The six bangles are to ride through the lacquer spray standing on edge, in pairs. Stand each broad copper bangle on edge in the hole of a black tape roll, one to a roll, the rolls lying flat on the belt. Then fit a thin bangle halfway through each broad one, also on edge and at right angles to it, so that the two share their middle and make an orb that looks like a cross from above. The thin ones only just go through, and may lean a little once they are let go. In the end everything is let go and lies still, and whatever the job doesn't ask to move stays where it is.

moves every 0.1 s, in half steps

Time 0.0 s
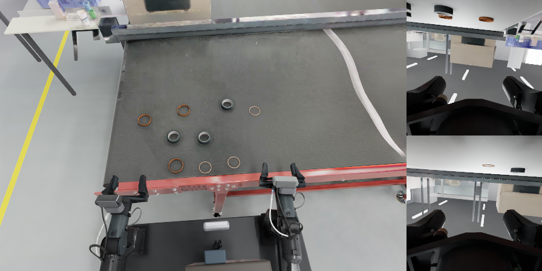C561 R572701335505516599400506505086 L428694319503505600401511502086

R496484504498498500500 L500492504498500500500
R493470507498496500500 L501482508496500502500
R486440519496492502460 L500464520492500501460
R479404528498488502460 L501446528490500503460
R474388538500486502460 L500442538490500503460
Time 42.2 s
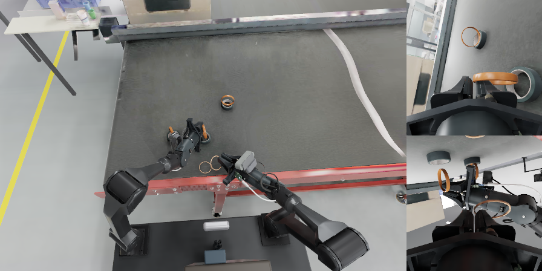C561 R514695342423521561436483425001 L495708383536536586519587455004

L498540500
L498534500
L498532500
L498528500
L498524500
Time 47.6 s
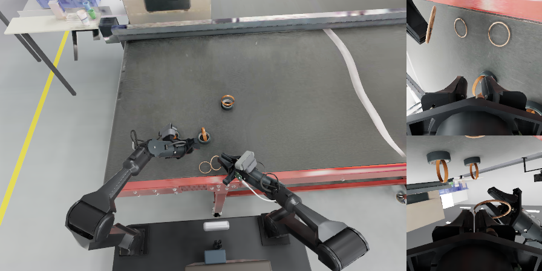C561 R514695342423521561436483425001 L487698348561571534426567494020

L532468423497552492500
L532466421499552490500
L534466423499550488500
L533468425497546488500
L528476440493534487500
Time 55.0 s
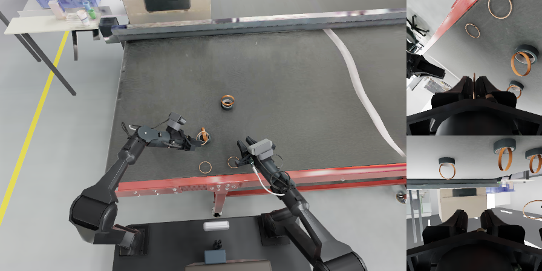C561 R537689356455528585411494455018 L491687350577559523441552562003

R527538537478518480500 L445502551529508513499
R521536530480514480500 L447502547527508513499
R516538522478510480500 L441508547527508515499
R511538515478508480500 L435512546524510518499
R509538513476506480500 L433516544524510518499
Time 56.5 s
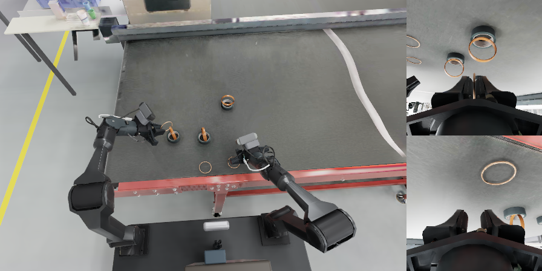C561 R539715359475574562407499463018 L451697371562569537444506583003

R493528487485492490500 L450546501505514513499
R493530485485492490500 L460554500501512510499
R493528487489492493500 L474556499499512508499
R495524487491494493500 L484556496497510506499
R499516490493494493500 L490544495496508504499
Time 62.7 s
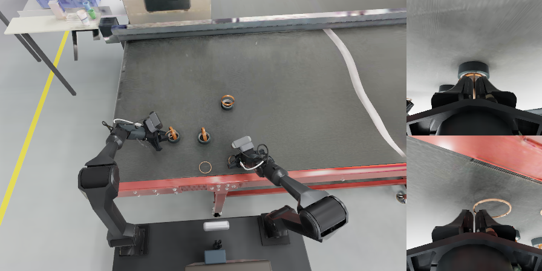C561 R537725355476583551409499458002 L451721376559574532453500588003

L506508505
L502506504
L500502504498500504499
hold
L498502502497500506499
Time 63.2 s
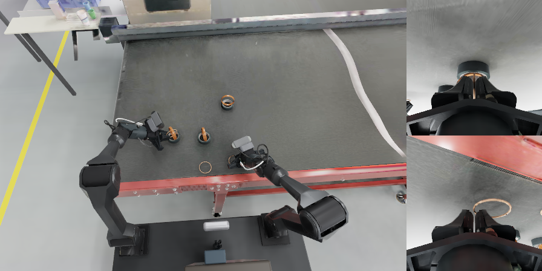C561 R537725355476583551409499458002 L452721377559574532453500588003

L498502500497500506499
L498502500497500508499
L498502500497500508499
L498502500497500506499
L498502500497500506499
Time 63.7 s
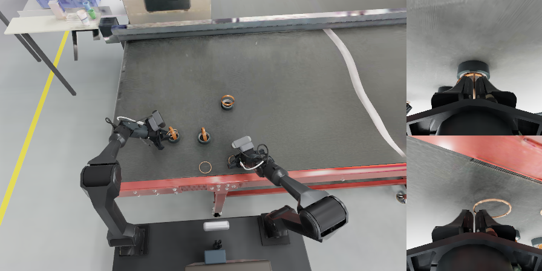C561 R537725355476583551409499458002 L453721377557577530453500588003

L498502500497500506499
L498502500497500506499
L498500500497500506499
L498500500497500506499
L498500500497500506499
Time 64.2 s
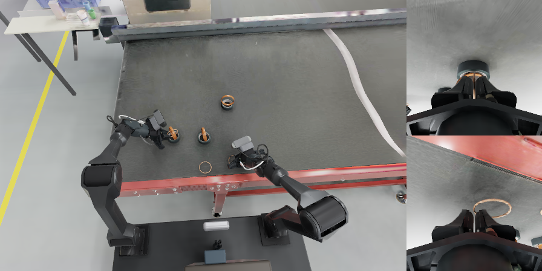C561 R537725355476583551409499458002 L453721378554579529453500588003

L498500500497500506499
L500500500497500506499
L500500500497500506499
L500500500497500506499
hold
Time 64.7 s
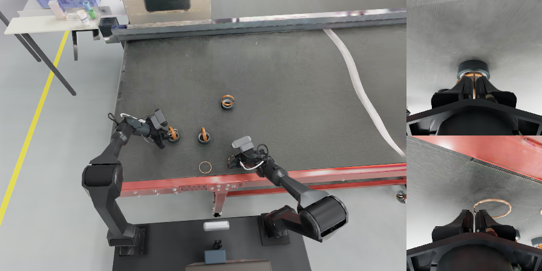C561 R536725355476583551409499458002 L453721378552581528453499588003

L500500500498500504499
L502500500497500506499
L502500500495500506499
hold
L502500500498500504499
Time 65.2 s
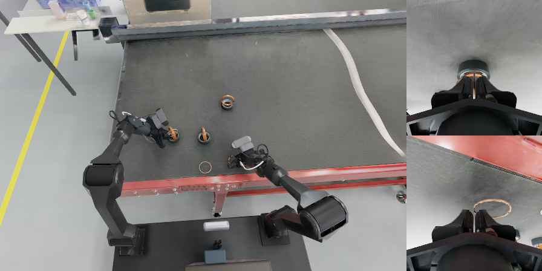C561 R536725355476583551409499458002 L453721378549583527453499588003

L504500502
L504500502498500504499
hold
L504500502498500504499
hold
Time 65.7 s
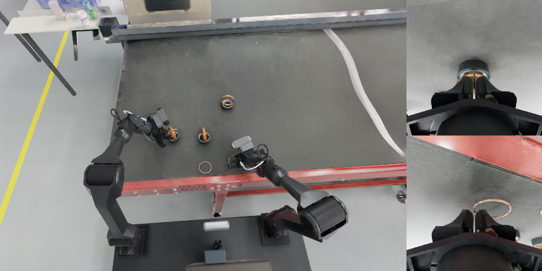C561 R536725355476583551409499458002 L453720378547584525453500588003

L504500502498500504499
hold
hold
hold
hold
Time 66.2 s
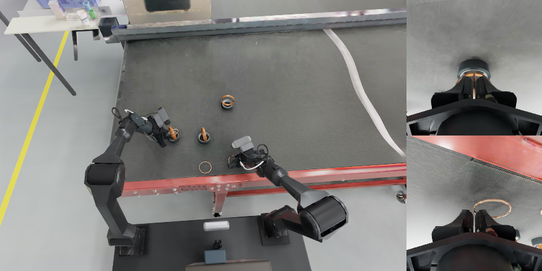C561 R536725355476583551409499458002 L453720378546585525453500588003

hold
R500486502502500500499 L498500500
R499472506506500501499 L498500500502500498499
R503450512516502504499
R507438515524504506499 L496500498502500496499
R504434517531504511499 L496500498503500494499
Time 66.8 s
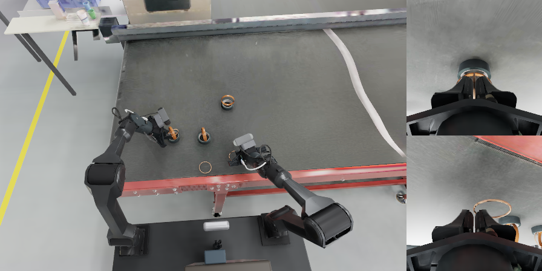C561 R537718357475578557409501459002 L454720378547585524454500589003

R500434518537502516499 L496502498503498494499
R491440511538498520499 L498502498503498494499
R485444505538494522499 L496500498
R480448494536490524499 L496500498502500496499
R475448488534488525499 L496502498
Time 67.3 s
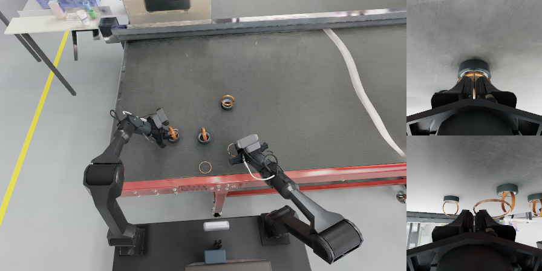C561 R534705360464555575410501456002 L453721378550583526453500588003

R466450475531482529499 L496502498502500496499
R457452466529478531499
R450458453523472532499
R449464447519470532499
R447474441511470531499
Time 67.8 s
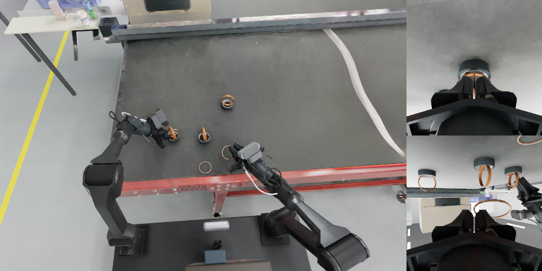C561 R526696352443532576419495441002 L453721378551582527453500588003

R449480441507470529499
R455488447502472524499 L498500498500500498519
R456494452498474522499 L500500498500500498519
R461500462496478518499 L500498500500500498512
R464506472494480516499 L503490506
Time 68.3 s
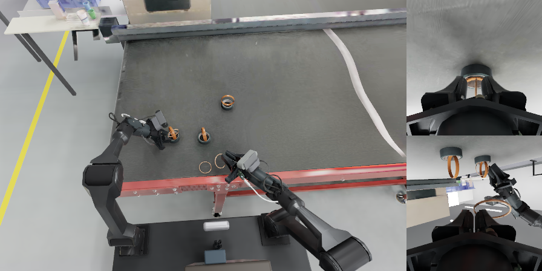C561 R517693343427521565432489427002 L453722376551582525453501589020

R473510485493486511499 L499486506
R478512494491492507499 L494482503
R490512499491498505499 L486474499
R496510504491500505499 L478468494
R500504504493502505499 L490444479501498494500
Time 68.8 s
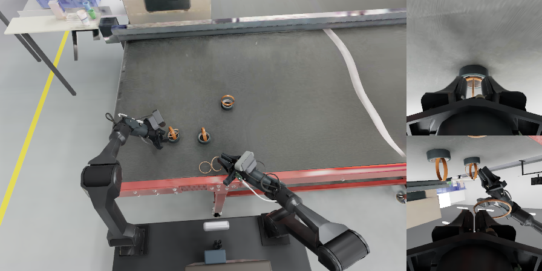C561 R513695342423521560437487423002 L450720376551582527452501588020

R500504504493502505499 L501426468497494492500
R500502504493502505499 L526424456489490485500
R500502504493504507499 L547434450484486480500
R500502504495504506499 L557448449482486480500
L568452446480484478500
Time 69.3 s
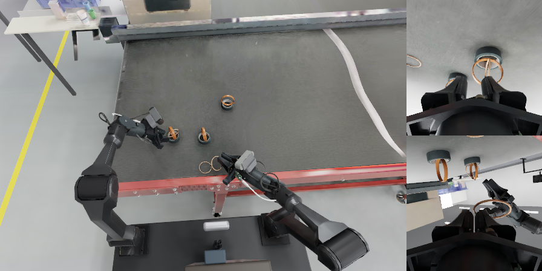C561 R514695342423521560436484425002 L453709370555579527446509584020

L571454447478484478500
L567458450478486478500
L567460448476486478500
L568460444474486477500
L564464446476486480500
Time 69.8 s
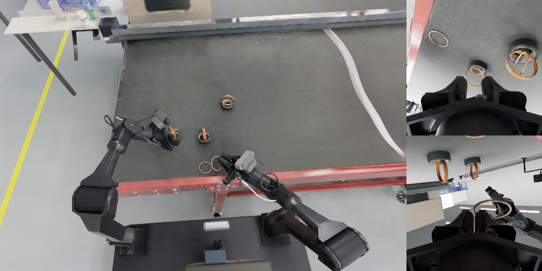C561 R514695342423521561436483425002 L467700359562575522439529574020

L564464442474486477500
L564464438472486477500
L558468443474488479500
L558468441472488479500
L558470437470488479500
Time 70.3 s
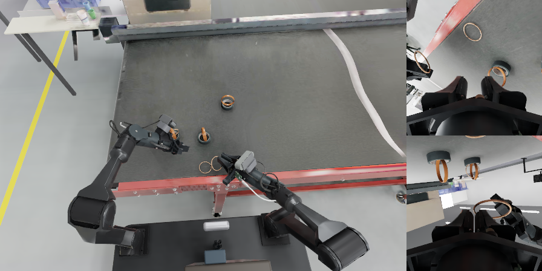C561 R513695342423521561436483425002 L478693348569571517437547561020

L554474443472490481500
L554474439470492483500
L554476437470492483500
L543482448473494485500
L541488454477494488500
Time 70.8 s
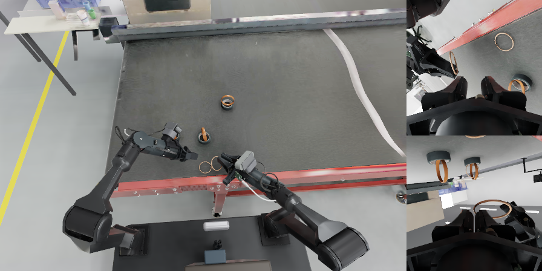C561 R513695342423521561436483425002 L486689337574566511438562548020

L538492459479494488500
L538492461479494490500
L528494477485496490500
L526498484487496493500
L527502489489496493500
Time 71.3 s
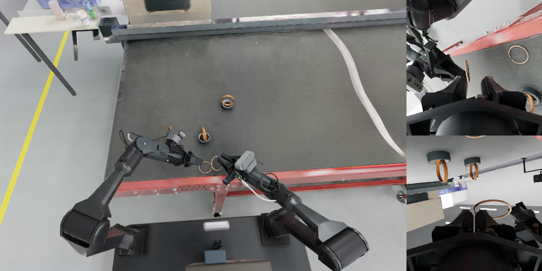C561 R513695342423521561436483425002 L491687331576565506439568542020

L527502489491496493500
L525502490490498495500
L523502494492498495500
L522504496492498495500
L522508498494498495500
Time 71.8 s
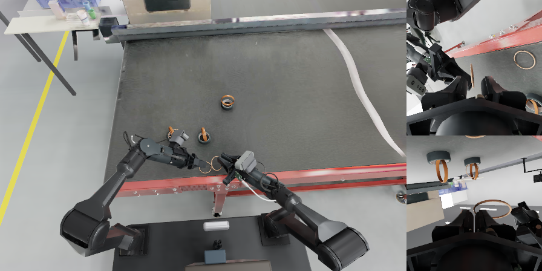C561 R513695342423521561436483425002 L494688328577564504440570539020

L522510500494498495500
L518510500494498497500
L514508503494498497500
L512508503494498497500
L510508503494498497500
L510508503494498497500
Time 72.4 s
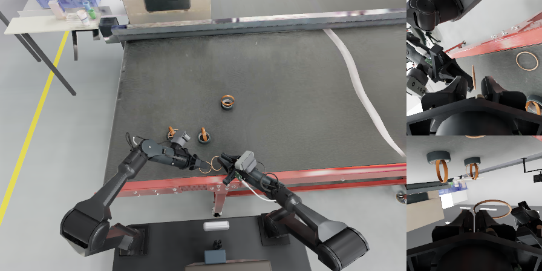C561 R513695342423521561436483425002 L495688328577563504440571538020

L510506503494498497500
L508506503
L506506503
L504502502
hold
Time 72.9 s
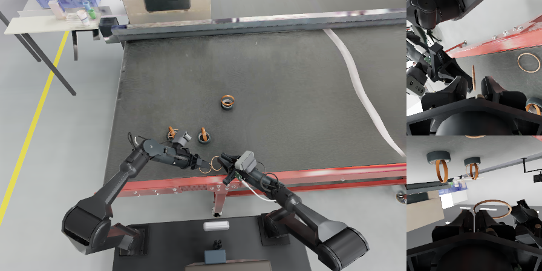C561 R513695342423521561436483425002 L497689328578563503441572536020

hold
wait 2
L510504501496498500500
L520510502492494501500
L532518503492492501500
L536520505494494499500
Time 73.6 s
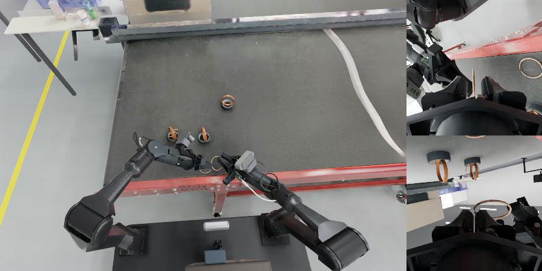C561 R513695342423521561436483425002 L500692328577563502439573531020

L531518507
L525516506
L518510504
L514508503
L506504501
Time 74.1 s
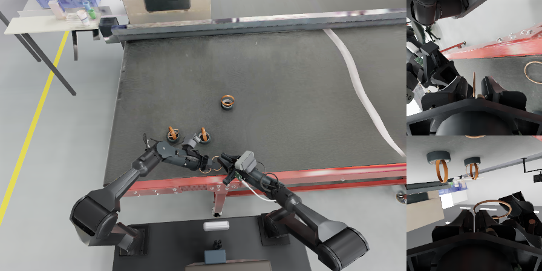C561 R513695342423521561436483425002 L505695329578563503439574529020

hold
hold
hold
hold
hold
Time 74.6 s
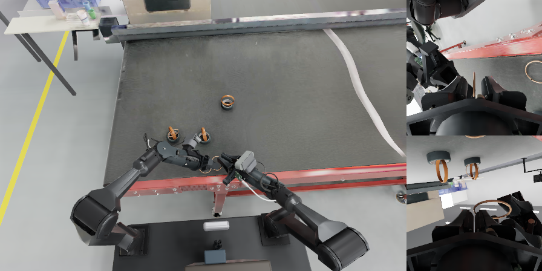C561 R513695342423521561436483425002 L505695329578563503439574530020

L498498498502500500481
L498498500502500500481
L498498500502500500494
hold
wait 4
R500498502500500500514
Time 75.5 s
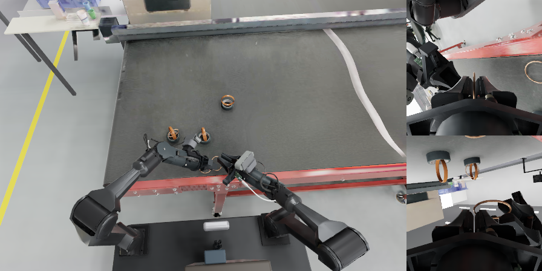C561 R513695342423521560436483425003 L505695328578563503439574530003

R502498502500500500509
R500500502
R500500500
hold
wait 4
R504498498
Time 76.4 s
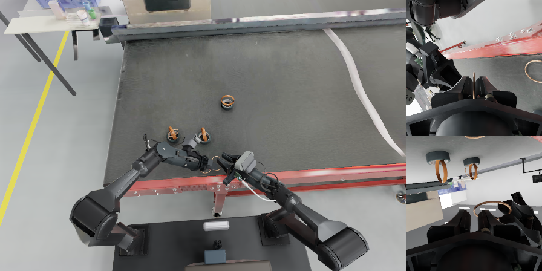C561 R513695342423521560437483424010 L505695328578563503439573531003

R508496497498500500500
R515492493498502498500
R521488490
R539478496502510500500 L497500508504502500499
R552472499504518500500 L494500516510504503499
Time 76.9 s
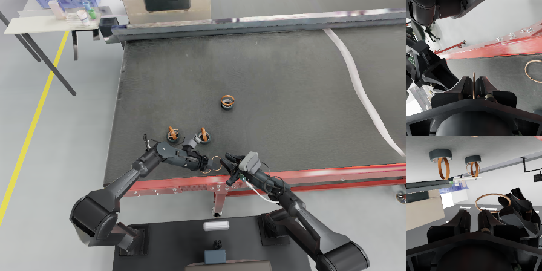C561 R517693341423521561436483425010 L505695328578563503439573531003

R561460514508530505500 L489502533520512504499
R565456530510538505500 L485504547528516505499
R553470533506532505500 L488504537522514504499
R558470540504536504500 L486506541524518506499
R566462547505542507500 L481508546529522509499
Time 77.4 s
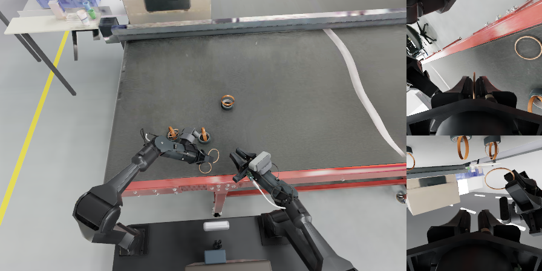C561 R527684343435512575424486437010 L502696337576564508440565548003

R556470540504536504500 L484506537524518506499
R562478540498538504500 L478508542527520509499
R566480541491540505500 L475510550531524509499
R569492539483540504500 L468512559537528512499
R565504532476540504500 L462512565539528512499
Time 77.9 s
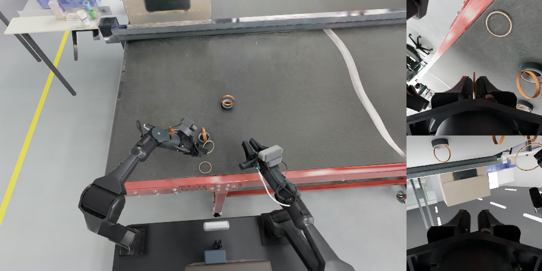C561 R540680351457513589411480460010 L495698349573567512445548568003

R545522516470528503500 L460514564539530514499
R527532507466520503500 L458514562539530514499
R511536495466510503500 L456516560539530514499
R501532490468504503500 L454518560537532514499
R495528487474500501500 L456520556535530515499
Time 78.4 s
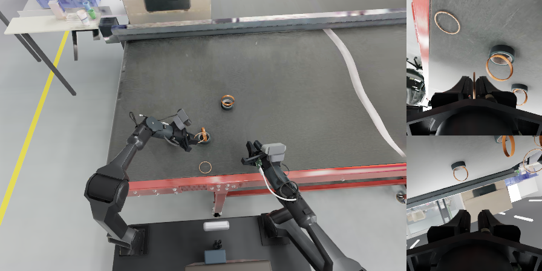C561 R544686351466531589408467476010 L485703363569571516457522587003

R493522487480496498500 L461520550533530515499
R495512491488494495500 L475512534523520510499
R495506493492494495500 L481510526517518508499
R494502495494492495500 L486510523516516506499
R494500495496494496500 L488508521516516506499
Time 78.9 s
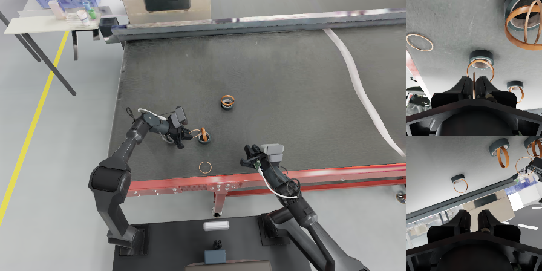C561 R542689349464538585410463478010 L480708371566573517468506595003

R498498498499494494500 L492510517512514503499
R500496500501496494500 L496508516510510503499
R502494500503496494500 L499506512508508503499
R500494500503496494500 L501504512508506501499
R500494500503498494500 L501500510508506501499
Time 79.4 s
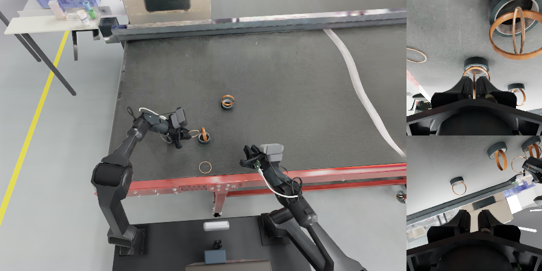C561 R542690348462539584410464476010 L478712373565574516475501597003

R500496500 L505500511506504501499
L509498509
L509498509
L510494505
L510490503
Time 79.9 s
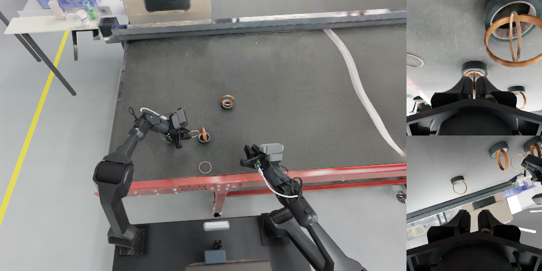C561 R542689349463540584409465476010 L478715374564575516475501597003

L510486501
L510486501
L510486501
L508486501
L508488501
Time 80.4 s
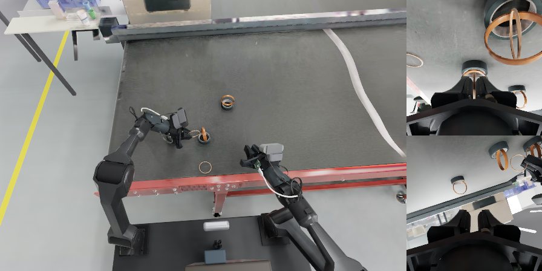C561 R542689349463540584409465477010 L479714375564575516476500597003

L506490501
L504490500
L502492500
L500492500
L500494500
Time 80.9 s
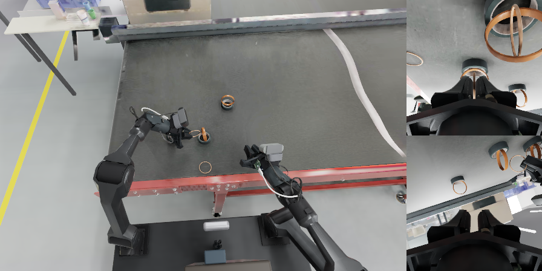C561 R542689349463540584409465476010 L479714375565574516476500597003

L500494500
L500496500
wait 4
L504508500
L508518501
L514522503
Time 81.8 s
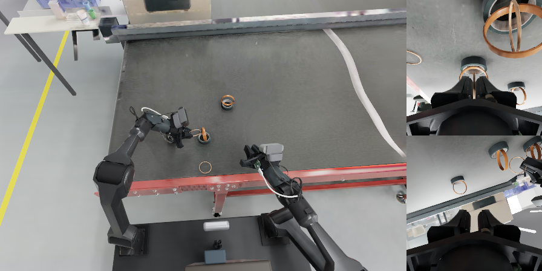C561 R542689349463540584409465476010 L480713375565574517476498597003

L516528502
L514532499
L512532499494500501499
L510530499494500501499
L510526499
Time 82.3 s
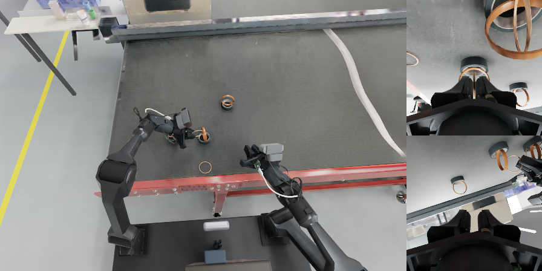C561 R542689349463540584409465476010 L483715376565574517476498597003

L506522501
L504518500
L504516502
L504516500
L504516500
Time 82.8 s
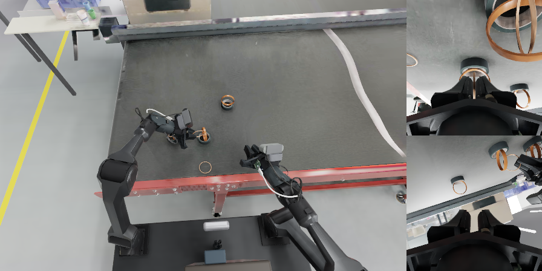C561 R542689349463540584409465476010 L484716376565574517476498597003

L502516500
L502516500
L502516500
L502516500
L502514500
L502508500
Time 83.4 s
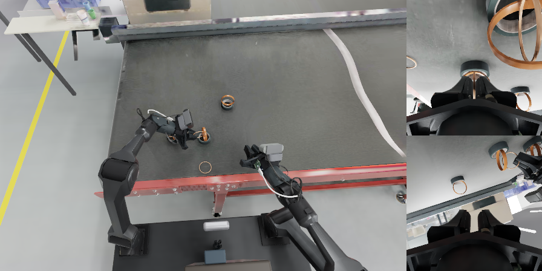C561 R542689349463540584409465476010 L484718376565574516476499597003

L502504500
L502502500
L502502500
L502502500
L502502502
L504502502
L502502500
L502502500
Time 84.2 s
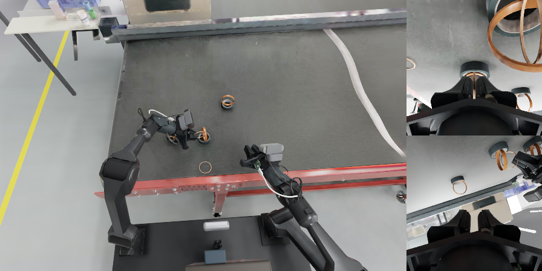C561 R542689349463540584409465476010 L485719376565574516476499597003

L502502500
L502504500
L502504500
L504506500
L506506501
L508506501
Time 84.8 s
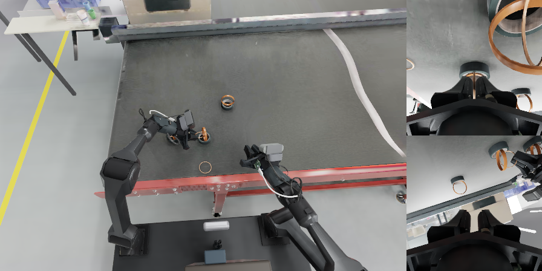C561 R542689349463540584409465476010 L485720376565574516476500597003

L508506503
L510508503
L510508503
L510506501
L510506501
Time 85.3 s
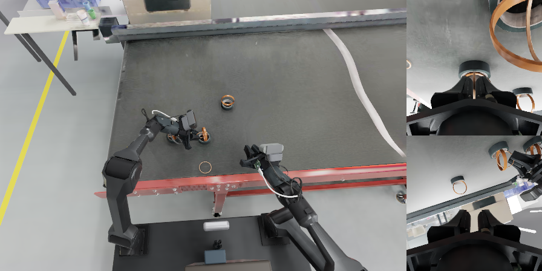C561 R542689349463540584409465476010 L488721377565574516477499597003

L506504501
L502502502500500504499
hold
L498500502499500506499
L498500500499500508499
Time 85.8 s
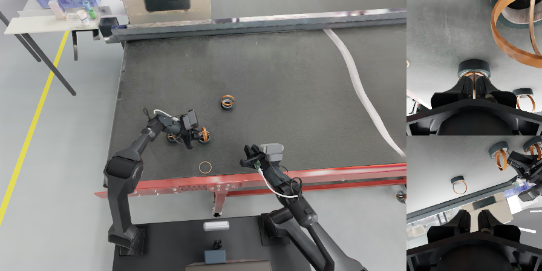C561 R542689349463540584409465476010 L489721377564575516476500597003

L498500500499500508499
L498500500499500508499
L500500500499500506499
L500500500499502506499
L500500500497502506499
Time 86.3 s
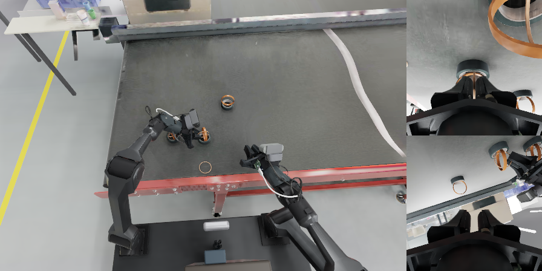C561 R542689349463540584409465476010 L489721378561577517475499597003

L500500498497500506499
L500498496497500506499
L502498498
L502498498499502506499
L502498500499500506499
